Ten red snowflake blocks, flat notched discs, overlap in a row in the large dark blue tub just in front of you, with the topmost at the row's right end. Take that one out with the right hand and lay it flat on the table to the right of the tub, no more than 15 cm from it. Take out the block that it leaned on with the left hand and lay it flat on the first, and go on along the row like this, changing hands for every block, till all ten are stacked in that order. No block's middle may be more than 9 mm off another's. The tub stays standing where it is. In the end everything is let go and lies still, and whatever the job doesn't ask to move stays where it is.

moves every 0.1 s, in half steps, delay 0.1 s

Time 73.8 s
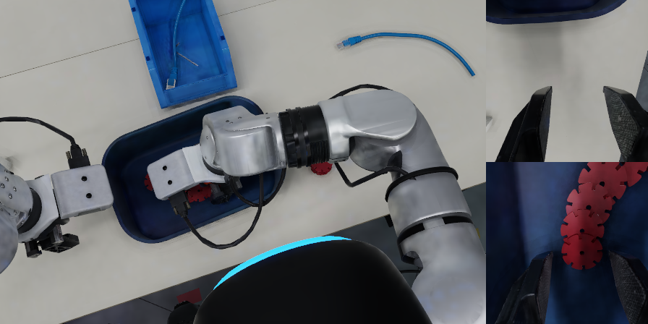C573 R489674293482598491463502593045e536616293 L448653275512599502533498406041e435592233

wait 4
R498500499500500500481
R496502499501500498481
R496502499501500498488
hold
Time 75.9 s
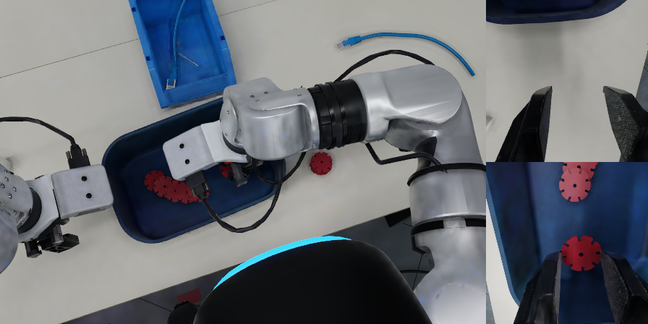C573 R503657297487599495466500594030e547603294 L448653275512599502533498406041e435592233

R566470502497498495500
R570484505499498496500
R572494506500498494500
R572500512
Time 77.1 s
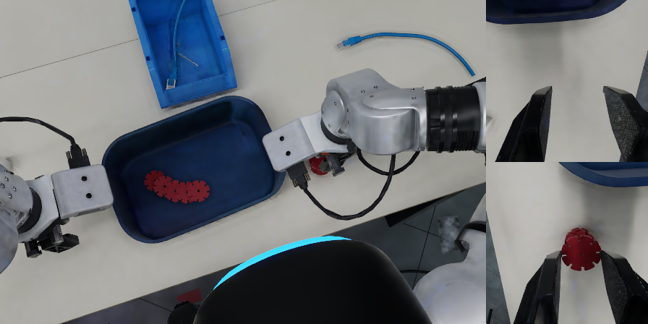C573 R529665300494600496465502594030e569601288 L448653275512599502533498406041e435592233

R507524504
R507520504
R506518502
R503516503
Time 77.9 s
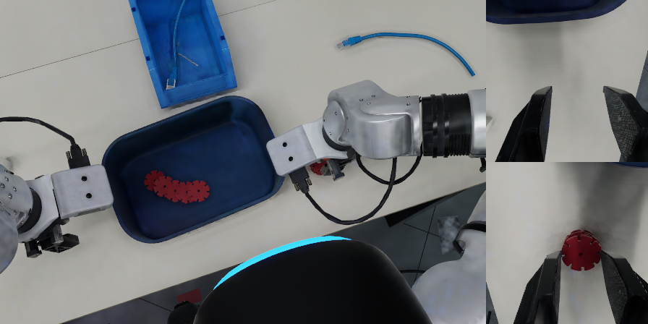C573 R530670301494600497466501594030e569604288 L448653275512599502533498406041e435592233

R504504501
R504504501
R504504501
R504504501
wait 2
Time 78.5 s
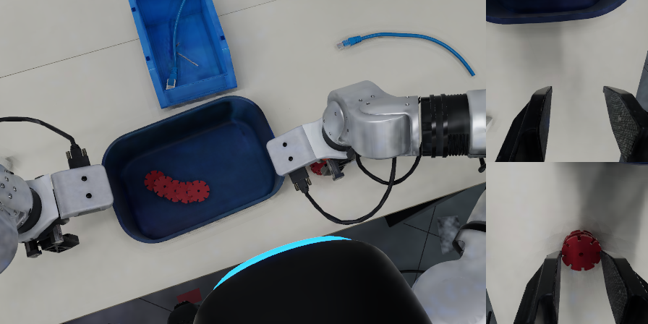C573 R531671301494600497466501594030e569604289 L448653275512599502533498406041e435592233

hold
hold
R500500500501500498514
R500500500501500498511
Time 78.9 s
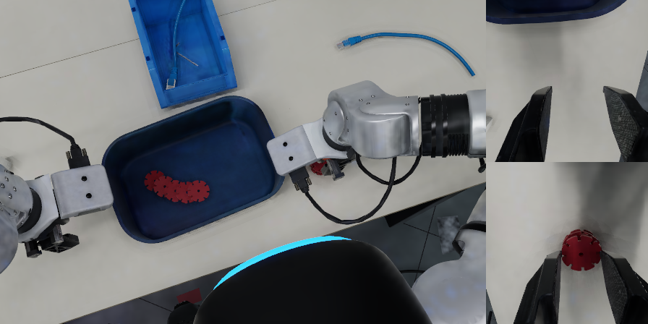C573 R531671301495600497466501594037e569605289 L448653275512599502533498406041e435592233

R500500500501500498506
hold
hold
hold
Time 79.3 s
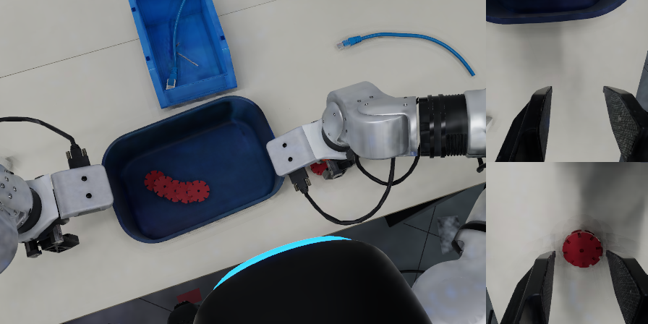C573 R531671301495600497467502594041e570604288 L448653275512599502533498406041e435592234

R523484505499508502500 L527498513500504500505
R549468511499518502500 L555494524500508500505
R553464510499518504500 L565494527500508500500
R553472506496518505500 L568502525500508500500
R559478506496518505500 L565514527500506500500
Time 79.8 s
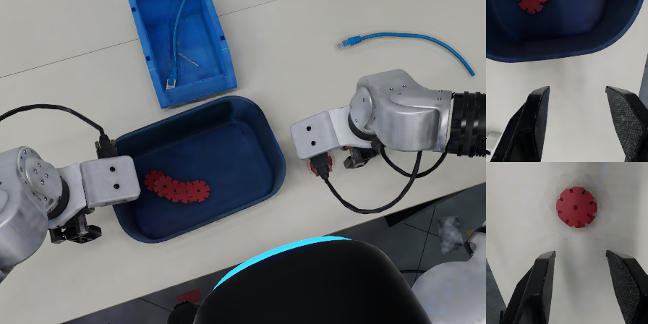C573 R540666304495600499478500597041e576600283 L456653279511599501528498404045e437592241

R562482509497518503500 L563516526501506498500
R566488510497520503500 L561522525501506498500
R572492512497520503500 L562528528500506500500
R572492510499520502500 L559528527500506500500
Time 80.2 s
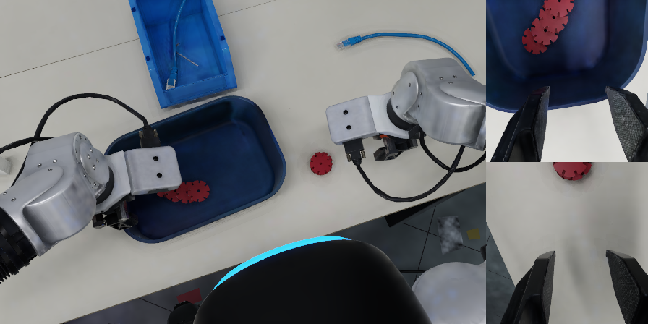C573 R552663306492600499490500599041e581597276 L469657284512599500522497402045e441594250

R572492512499520502500 L557530526502506501500
R574494511497522501500 L554534528502506501500
R572494512497522503500 L555534524500506500500e532538544
R564496510497518503500 L541532521503504499500e528538532
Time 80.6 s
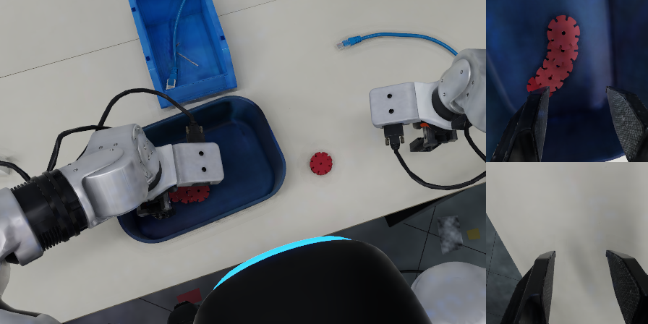C573 R564661309491600500502500600041e585595271 L479664287512599498517496402045e447599259

R554498509497516503500 L529528522504504499500
R547498504497514501500 L521522521506506502500
R539498504497514501500 L519520519504506501500
R534498500497512501500 L515518513504504501500
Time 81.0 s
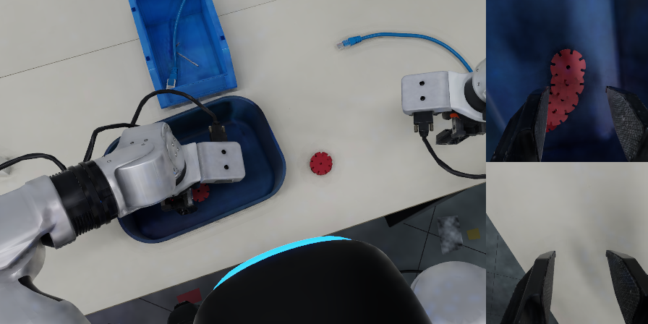C573 R572661311491600501510500600041e586595269 L484669290513599498515496401045e451604264

R527500500497510501500 L512516510
R524500497497508501500 L510512507503504503500
R520502498497508501500 L508508507
R514502496497506501500 L503510505
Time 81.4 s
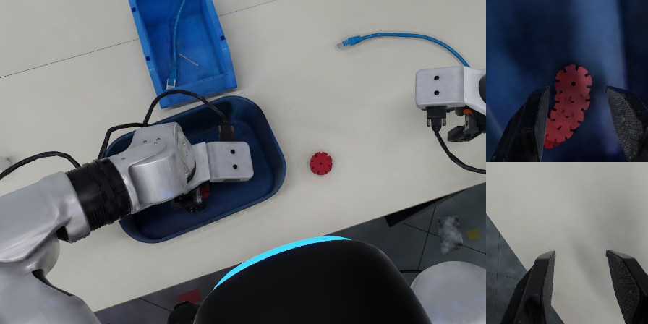C573 R575660311491600501512500599041e586595269 L486671290513599499514497401045e453606265

R510502495 L499514504
R506502494 L499514504
R506502494 L501508503
R506502494
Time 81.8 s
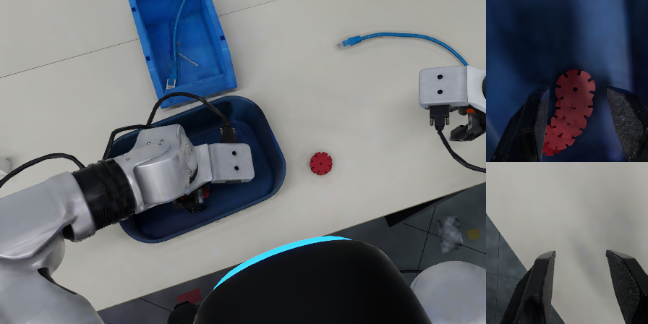C573 R576660312491600501512500599041e586595269 L486674291512599499514497401045e453607265

R506502495
R505500497
hold
hold
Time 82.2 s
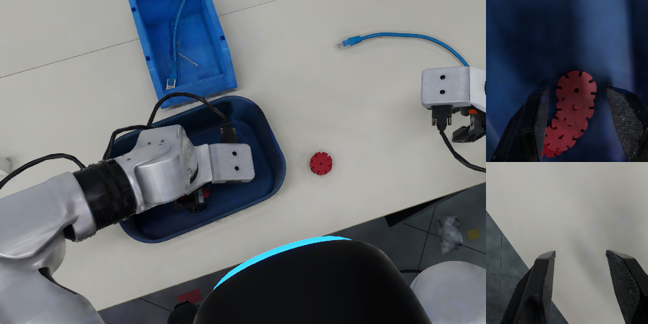C573 R576661311490600500514501599041e586595269 L486674291512599499514497401045e453607265

hold
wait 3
L499500502500500500480
L499502502500500500480
L501502503500500500489
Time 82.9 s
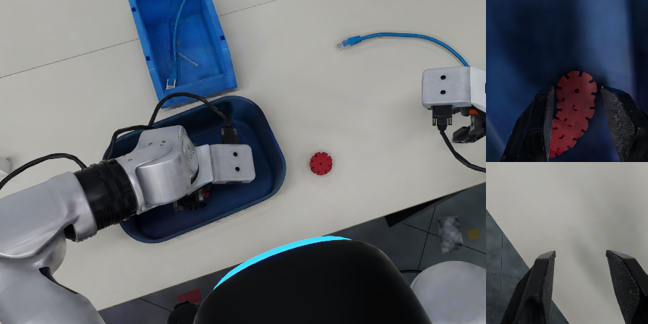C573 R576661311490600500514501599041e586595269 L486674291512599500513498401030e454607265

hold
hold
hold
L498500499498500499506
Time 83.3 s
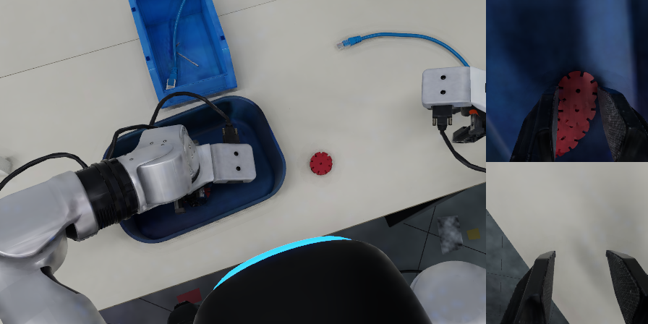C573 R576661311490600500514501599041e586595269 L486674291512599500513498401030e455606266

L525468506499496496500
L551434512502492494500
L581416515500488492500
L594420513499486491500
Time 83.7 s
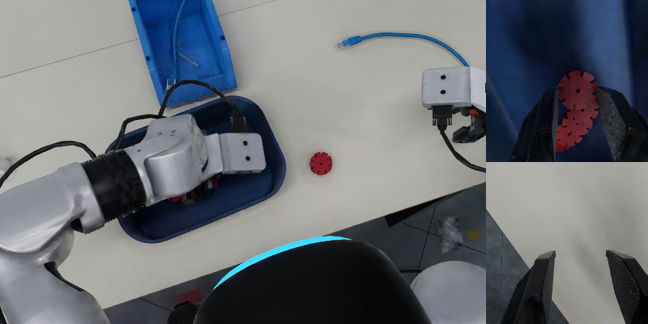C573 R576661311490600500514501599041e586595269 L495664294513599503515501401030e460603269

L590438514497486491500
L579450514497486491500
L571458514499486491500
L573468515498488493500
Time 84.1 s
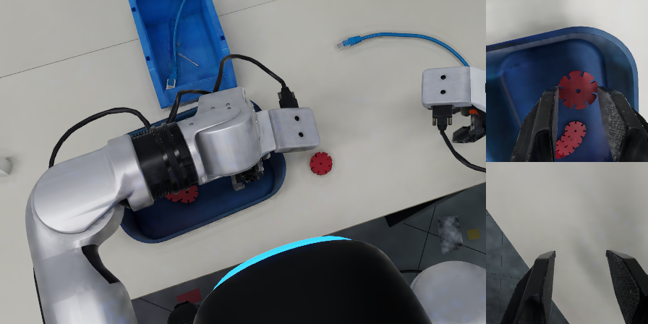C573 R576661311490600500514501599041e586595269 L508656297516599503520500402030e471600272

L575476515498488493500
L576484518498488493500
L570506518499488491500
L565526518500488492500
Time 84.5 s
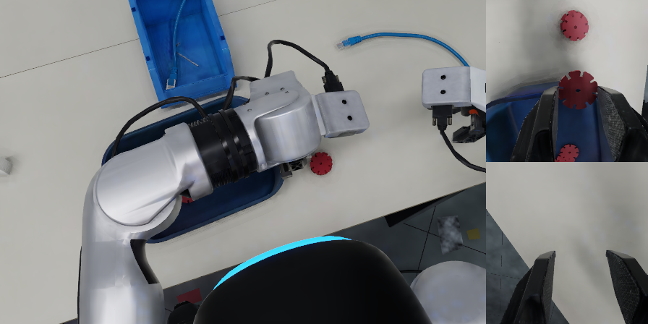C573 R576661311490600500514501599041e586595269 L522654299519598503525498403030e483600273

L558534522502488492500
L536542518502488494500
L516546516501490496500
L503544511501492498500
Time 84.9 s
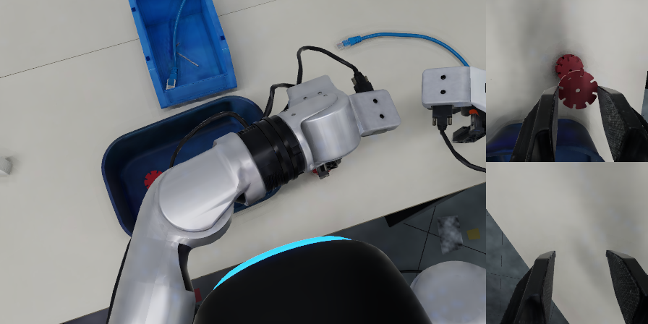C573 R576661311490600500514501599041e586595269 L531661300523597504530497405030e492605272

L501538509
L500530506502496501500
L499526504
L499522504502498501500
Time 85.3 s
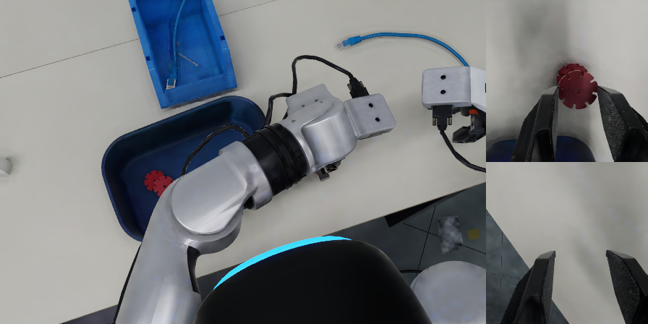C573 R576661311490600500514501599041e586595269 L532666301524597505532497405030e494609271

L499520504
L497520501
L497520501
L496518501
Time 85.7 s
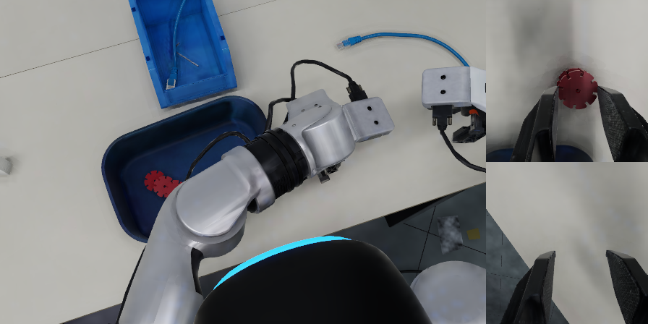C573 R576661311490600500514501599041e586595269 L532669301524597506532498405030e494611271

L496512501
L496508501
L496506499
L496506499
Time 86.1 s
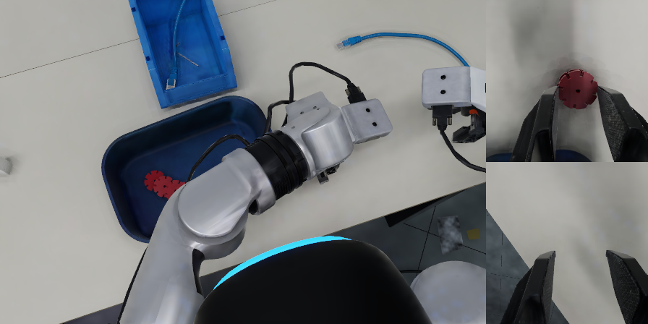C573 R576661311490600500514501599041e586595269 L532670302524597506533498405030e495611270

L496504499
L496504499
L496504499
hold
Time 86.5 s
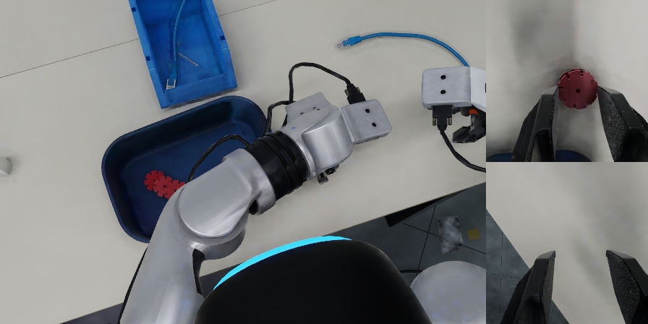C573 R576661311490600500514501599041e586595269 L532671302524597506532498405030e495612270

hold
hold
hold
L500500500501498498514
L500500500501498498511
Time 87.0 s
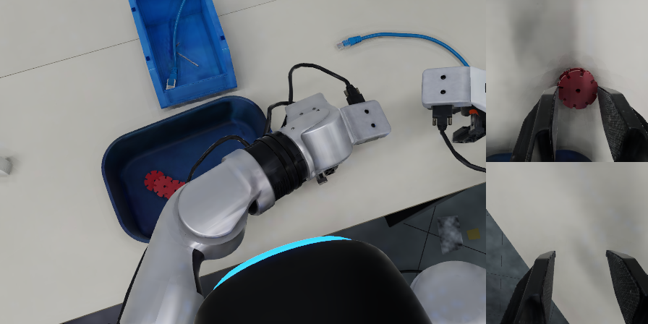C573 R576661311490600500514501599041e586595269 L532671302523597507533499405034e494612271

L501500498499498497506
L503500499
L503500499
hold
